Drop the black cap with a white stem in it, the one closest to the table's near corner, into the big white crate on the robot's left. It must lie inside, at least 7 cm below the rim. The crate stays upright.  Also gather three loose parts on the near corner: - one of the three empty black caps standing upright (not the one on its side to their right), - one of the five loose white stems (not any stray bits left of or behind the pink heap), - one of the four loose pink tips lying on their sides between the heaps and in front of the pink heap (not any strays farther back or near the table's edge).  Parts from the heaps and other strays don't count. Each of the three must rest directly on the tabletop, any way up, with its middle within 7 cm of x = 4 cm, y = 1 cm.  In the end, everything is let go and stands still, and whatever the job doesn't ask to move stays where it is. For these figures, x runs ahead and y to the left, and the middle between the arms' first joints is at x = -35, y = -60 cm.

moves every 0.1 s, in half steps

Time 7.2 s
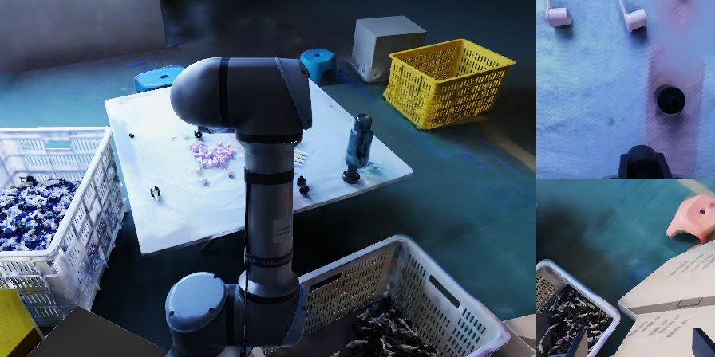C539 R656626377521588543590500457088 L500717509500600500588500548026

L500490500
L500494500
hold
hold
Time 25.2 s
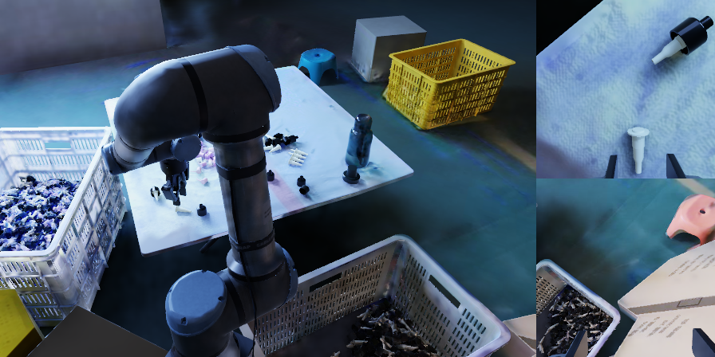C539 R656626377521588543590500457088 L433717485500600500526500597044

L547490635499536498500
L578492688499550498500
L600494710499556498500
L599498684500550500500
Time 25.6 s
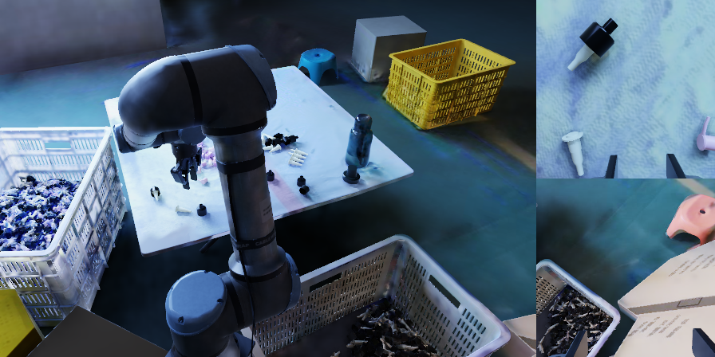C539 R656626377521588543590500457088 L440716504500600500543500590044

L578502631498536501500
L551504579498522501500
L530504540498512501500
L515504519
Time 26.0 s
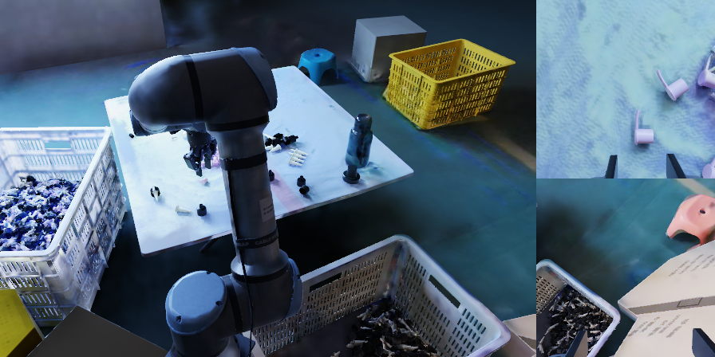C539 R656626377521588543590500457088 L447715517500600500553500585044

L508504509
L505504504
L503504501
hold
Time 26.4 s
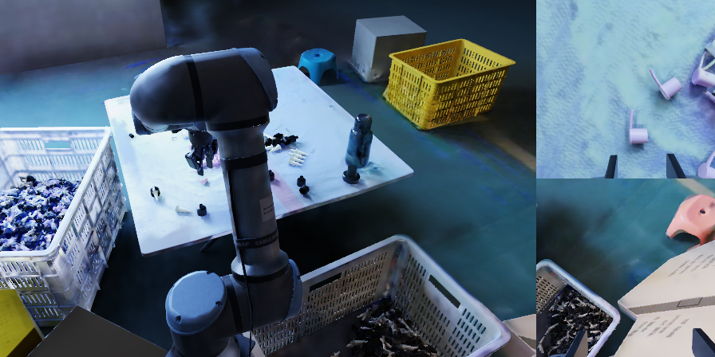C539 R656626377521588543590500457088 L448716518500600500554500584044

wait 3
L494522502
L486562507500498500500
L482582509
L484572508
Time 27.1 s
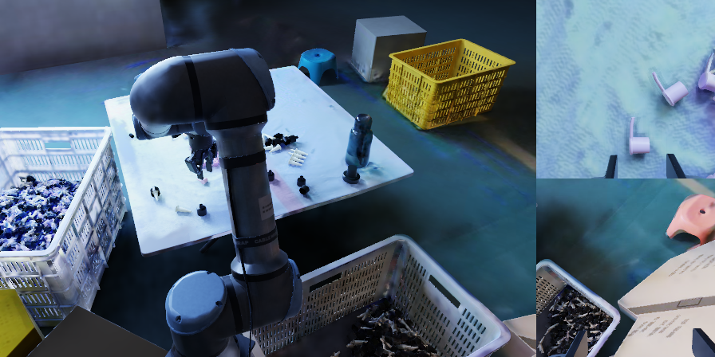C539 R656626377521588543590500457088 L447721518500600500554501584044

L489552505
L492530503
L497516502
L497508502
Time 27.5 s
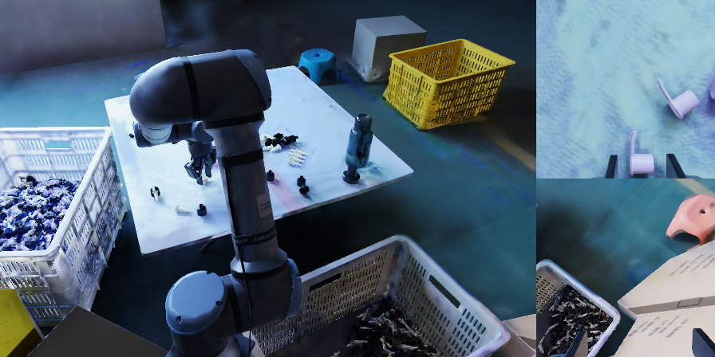C539 R656626377521588543590500457088 L446726519500600500554501584044

hold
hold
hold
hold
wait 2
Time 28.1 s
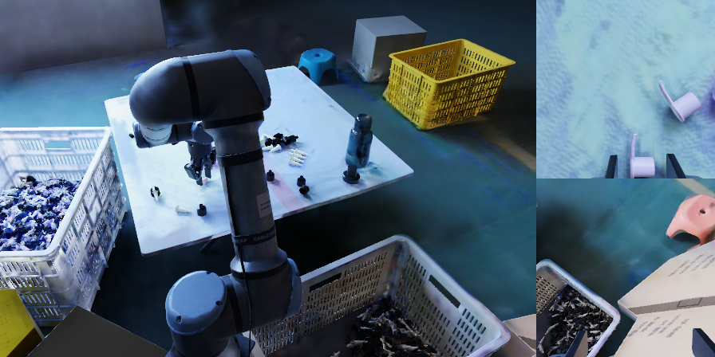C539 R656626377521588543590500457088 L446727519500600499553501585044

L500498500502498499460
L502498499500498500460
L502500499500498500460
hold
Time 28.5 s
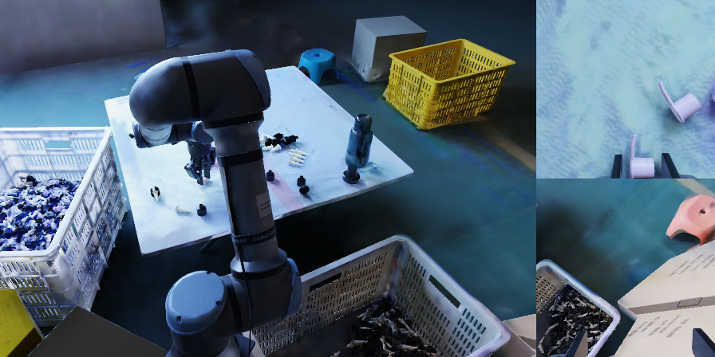C539 R656626377521588543590500457088 L445727519500600500553500585036

L502500499500500500463
L502500499500500500480
L502490499500500500481
L500480500500500500481
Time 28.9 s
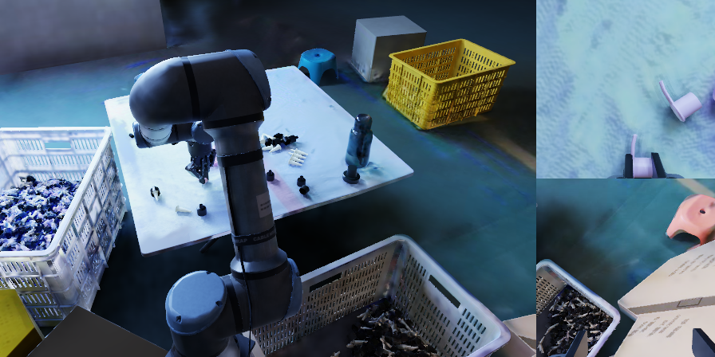C539 R656626377521588543590500457088 L446727519500600500553500585018

L500470500500500500481
L500462500
L499456503
L499456503
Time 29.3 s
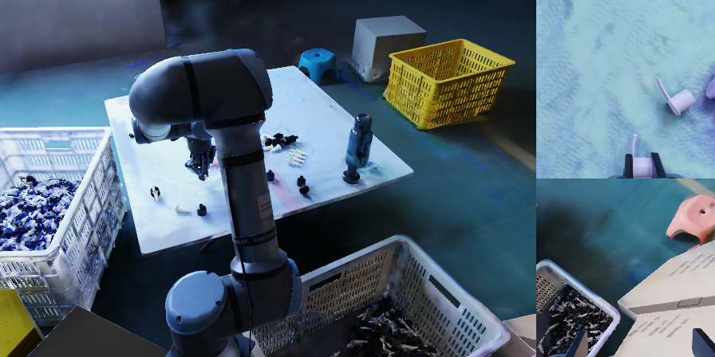C539 R656626377521588543590500457088 L446723518500600500553500585018

L499454503
L498454501
L498466501
L498476501
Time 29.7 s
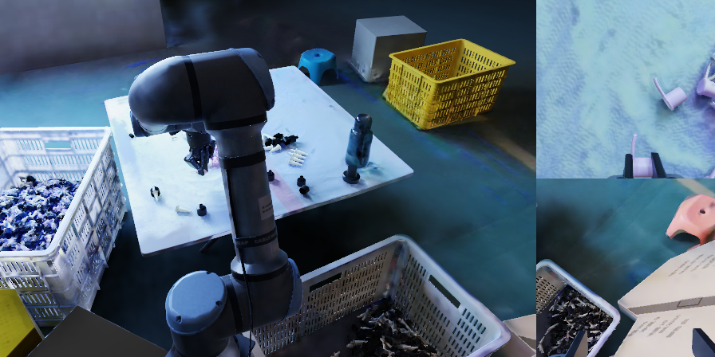C539 R656626377521588543590500457088 L446718519500600500553500585018

L498486501
L498492501
L498496501
hold
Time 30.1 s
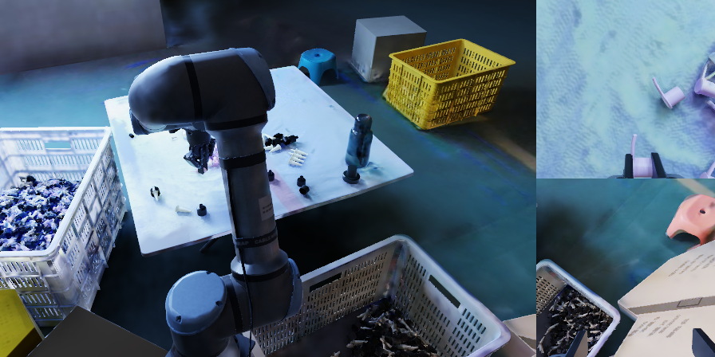C539 R656626377521588543590500457088 L446716519500600500553500585018

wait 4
L499506491500504500490
L497518463500516500490
L493534425500530500490
L493548389500544500490
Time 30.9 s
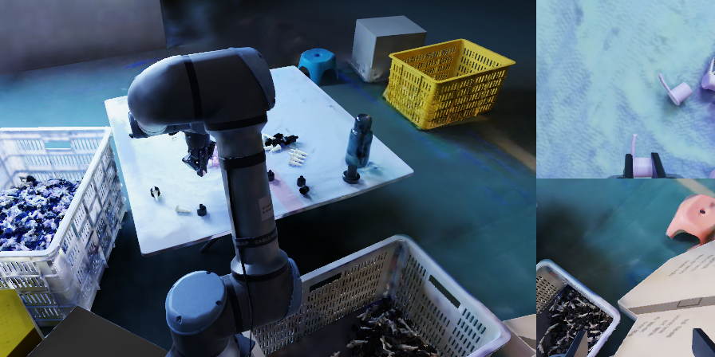C539 R656626377521588543590500457088 L445717516500600500556500583018

L494558362500552500490
L498558357500554500490
L502548378500546500490
L503532414500532500490
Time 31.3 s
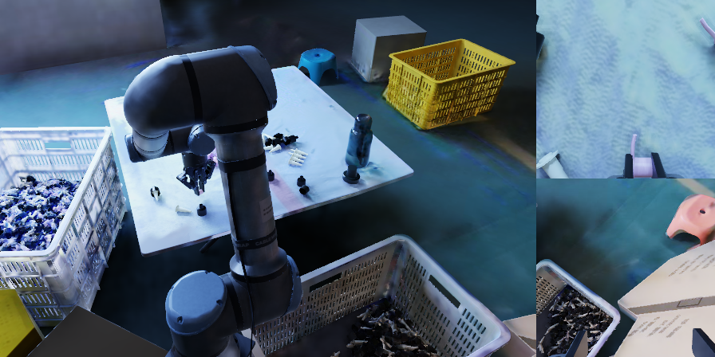C539 R656626377521588543590500457088 L445724499500600500573500568018

L503520447500520500490
L503510472500510500490
L500506486
L500502493
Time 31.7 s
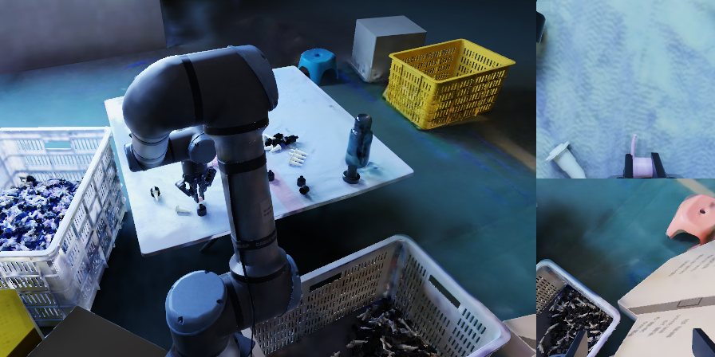C539 R656626377521588543590500457088 L445726494500600500578500563018

L501502497
hold
hold
L500502500500500500526
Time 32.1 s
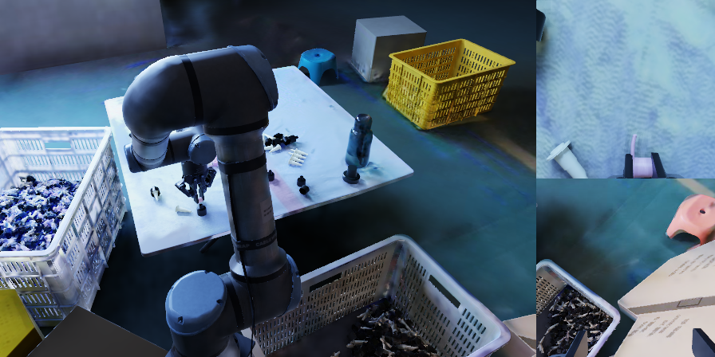C539 R656626377521588543590500457088 L445726494500600500578500563018

L500504500500500500526
L500506500500500500526
L500506500500500500526
L500496500500500500525
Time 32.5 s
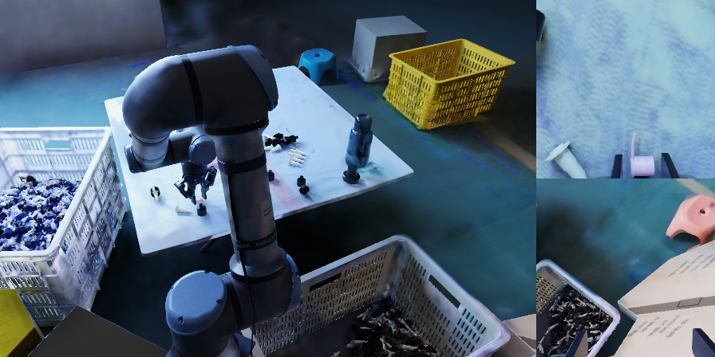C539 R656626377521588543590500457088 L445726494500600500578500563040

L500486500500500500509
L500476500
L500466500
L501462502
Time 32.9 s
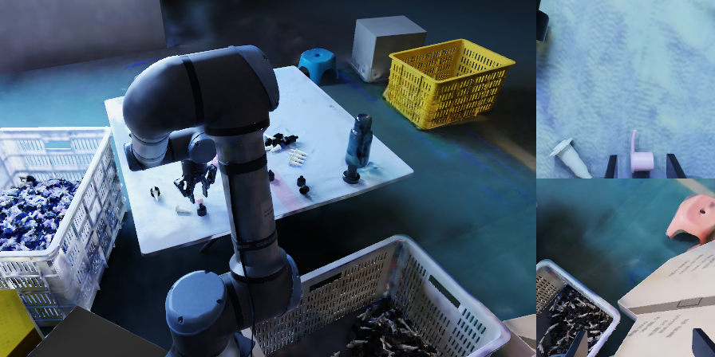C539 R656626377521588543590500457088 L445724494500600500578500563044

L501460502
L500460500
L500458500
L500468500
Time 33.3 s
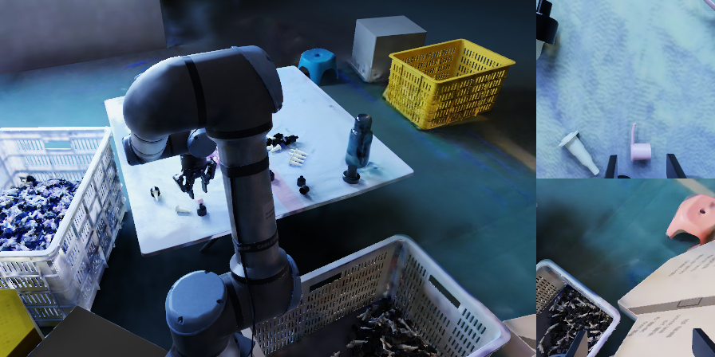C539 R656626377521588543590500457088 L445720494500600500578500563044

L501478502
L499486503
L499492503
L499496503
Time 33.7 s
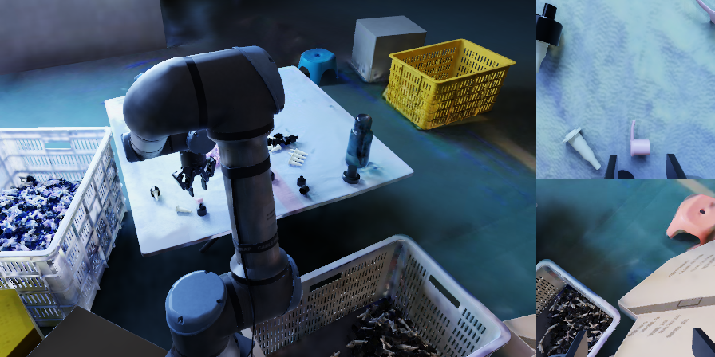C539 R656626377521588543590500457088 L445718494500600500578500563044

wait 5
L491500501500502500500
L466498511500510500500
L431496520500520500500
L389496529499530498500
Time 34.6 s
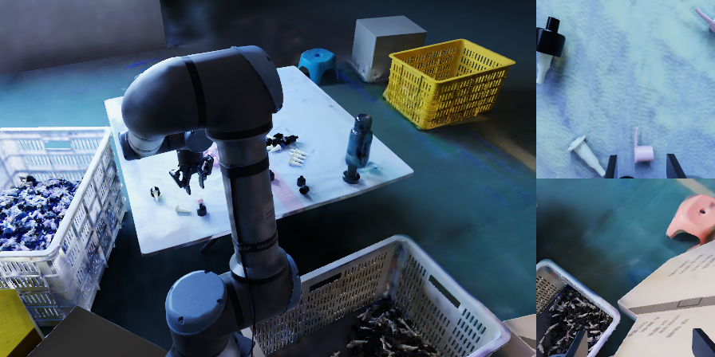C539 R656626377521588543590500457088 L441717495500600500580500560044

L356496534499538498500
L334496532499544498500
L328496527500546500500
L340496520500542500500
